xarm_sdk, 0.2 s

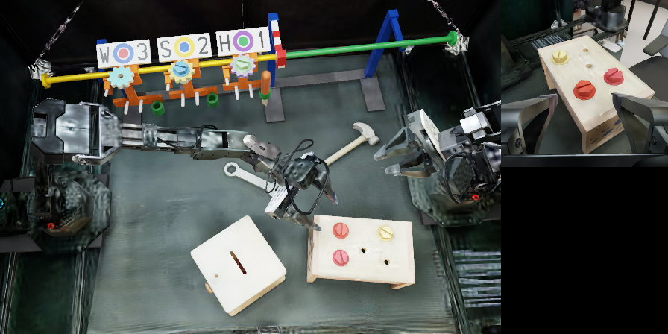R -20 -241 260, -8 77 -63, -43 -59 -68, 37. L -87 -130 169, -57 -71 -40, -78 62 1, 62. Camera -309 23 1003, 37 -1 -93, -6 -100 -2
right.set_servo_cartesian([-20.3, -241.3, 259.6, -132.8, 22.7, -13.5])
right.set_gripper_position(493)
left.set_servo_cartesian([-86.9, -129.8, 169.3, 178.9, -66.2, -127.6])
left.set_gripper_position(823)

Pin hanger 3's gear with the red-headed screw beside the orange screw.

right.set_servo_cartesian([-20.3, -241.3, 259.3, -132.8, 22.7, -13.4])
right.set_gripper_position(499)
left.set_servo_cartesian([-94.7, -137.9, 177.8, 181.4, -68.0, -131.3])
left.set_gripper_position(844)
